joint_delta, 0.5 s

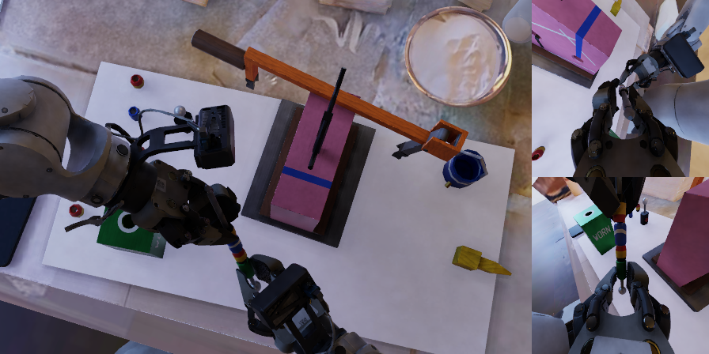R joints -19 -50 -38 -116 -20 25 -24, 249 61 72, 38 87 -31, 87 -45 -19, 17. L joints 43 -20 -24 -119 0 -21 -38, 281 98 149, 0 -80 -60, -77 -38 51, 15. Camera 222 25 864, 18 7 -98, 36 -93 0

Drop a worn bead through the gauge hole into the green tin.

R500500500499499500499483 L421549443512355467391485
